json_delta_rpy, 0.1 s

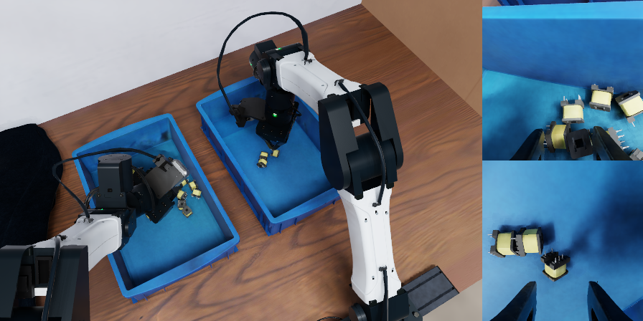R 429 -304 63, 2 0 -100, 66 -75 1, 30. L 439 -52 50, 39 -68 -62, -92 -29 -27, 32. Camera -16 12 834, 47 -24 -85, -46 -89 0

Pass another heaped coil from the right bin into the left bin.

{"right": {"position": {"x": -0.5, "y": 0.0, "z": -4.0}}}
